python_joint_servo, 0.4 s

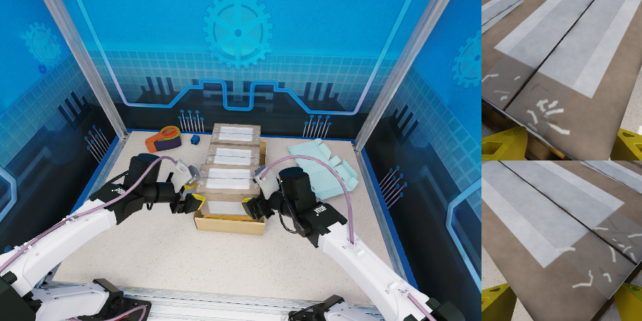R joints 28 67 54 -21 -15 -10, 294 -89 220, 55 62 -55, 74 -67 0, 70. L joints -21 72 56 -23 30 20, 293 83 216, 41 -73 -54, -86 -50 3, 56. Camera -83 -67 818, 65 4 -76, 6 -100 0
right.servo_j([0.487, 1.175, 0.938, -0.370, -0.262, -0.183])
right.gripper.move(0.070)
left.servo_j([-0.360, 1.250, 0.969, -0.393, 0.524, 0.342])
left.gripper.move(0.056)

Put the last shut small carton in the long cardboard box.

right.servo_j([0.477, 1.200, 0.941, -0.294, -0.345, -0.198])
right.gripper.move(0.067)
left.servo_j([-0.393, 1.281, 1.004, -0.313, 0.531, 0.342])
left.gripper.move(0.052)
